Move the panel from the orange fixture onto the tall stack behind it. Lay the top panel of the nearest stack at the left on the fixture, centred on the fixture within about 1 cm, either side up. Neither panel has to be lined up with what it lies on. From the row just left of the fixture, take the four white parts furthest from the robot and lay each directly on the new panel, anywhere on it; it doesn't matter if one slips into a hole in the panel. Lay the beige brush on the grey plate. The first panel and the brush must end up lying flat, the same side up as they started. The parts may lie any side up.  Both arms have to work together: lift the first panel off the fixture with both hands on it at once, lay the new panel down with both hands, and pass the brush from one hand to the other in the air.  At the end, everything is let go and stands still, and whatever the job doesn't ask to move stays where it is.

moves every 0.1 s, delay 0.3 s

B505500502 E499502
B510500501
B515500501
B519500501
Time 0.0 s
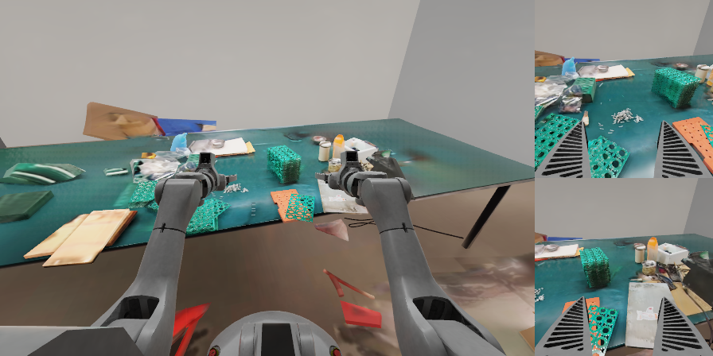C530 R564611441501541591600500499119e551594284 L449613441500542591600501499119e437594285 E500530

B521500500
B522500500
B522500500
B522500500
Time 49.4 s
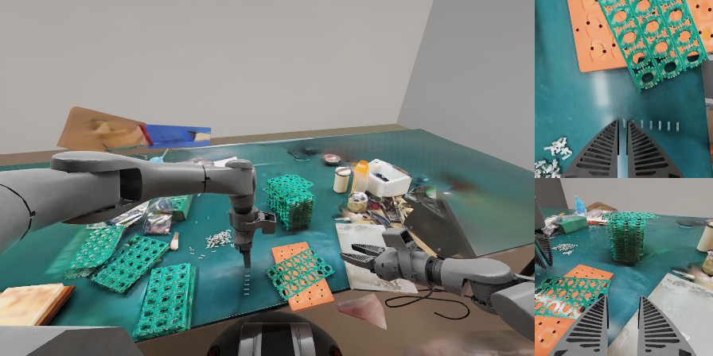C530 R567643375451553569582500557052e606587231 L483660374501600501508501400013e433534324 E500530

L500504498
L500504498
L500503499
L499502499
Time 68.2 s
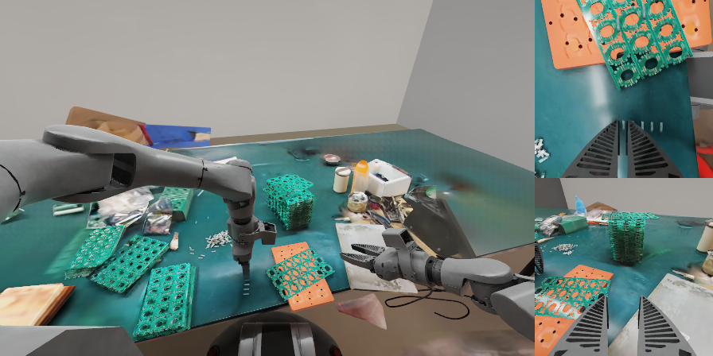C530 R567643375451553569582500558052e606587231 L483662366500600500508500400007e434526325 E500530

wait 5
L501490499
L501479499
L515474496500500499498
L529475494
L541486490500500498498
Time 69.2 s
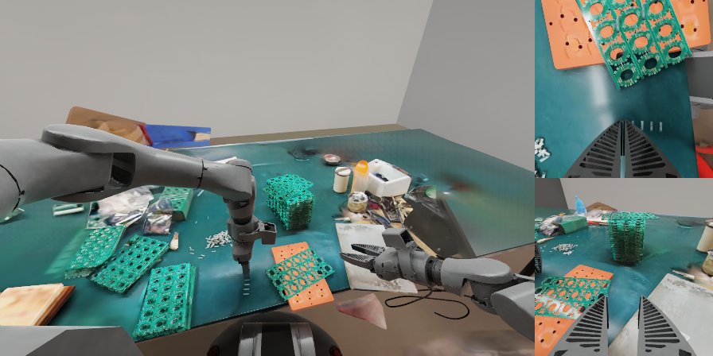C530 R567643375451553569582500558052e606587231 L483661365500600500508500400002e434525325 E500530

L548495488500500497498
L549502484499500497498
L550503483e533506503
L547505484499500498498e534504502
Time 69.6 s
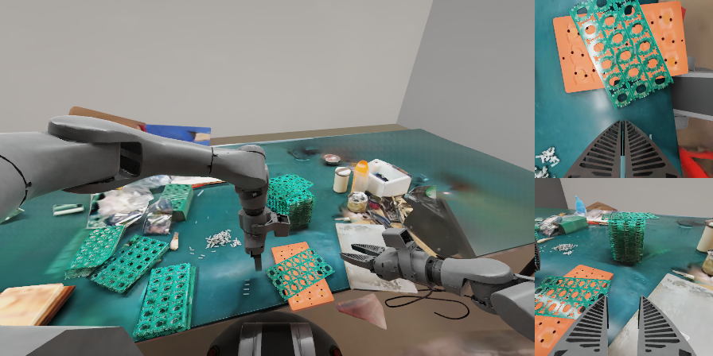C530 R567643375451553569582500558052e606587231 L495653364503600501508501400002e438523326 E500530

L544505488500501498498
L526510492
L511514494
L502510497
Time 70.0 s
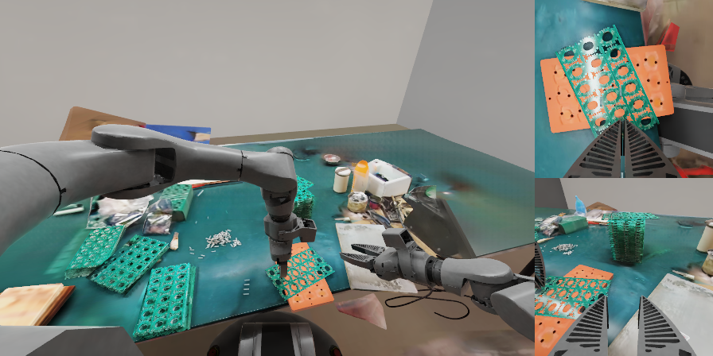C530 R567643375451553569582500558052e606587231 L514654359506600501508501400002e449526327 E500530

L501503499
hold
hold
L501499500500500500514
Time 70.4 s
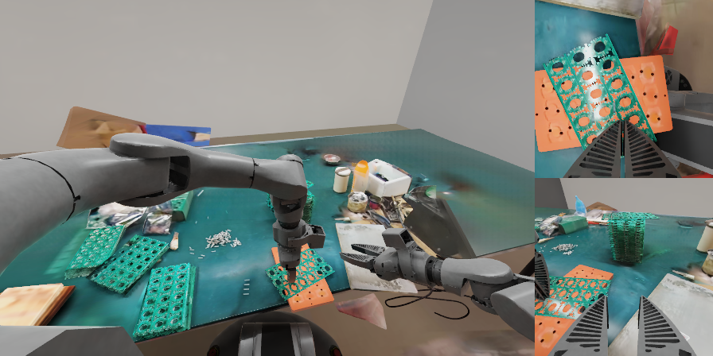C530 R567643375451553569582500558052e606587231 L519658357507600501508500400002e454529327 E500530

L501499500500500500510
L500498500500500500507
L500497500
L493489500e496483502
L487482501e491475502
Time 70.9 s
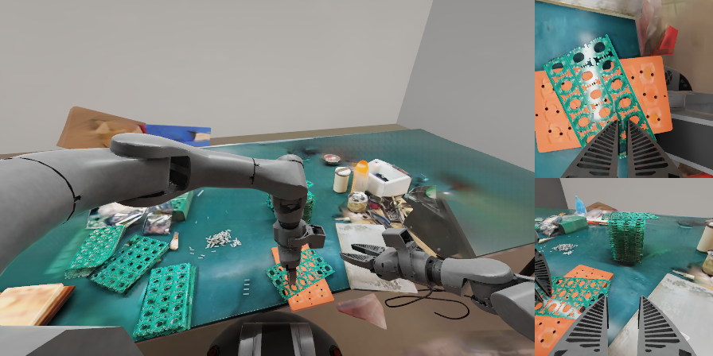C530 R567643375451553569582500558052e606587231 L519658357507600501508500400012e454528327 E500530

L470484510501500501500
L455493510501500502500
L447497508500500503500
L446497508500500503500
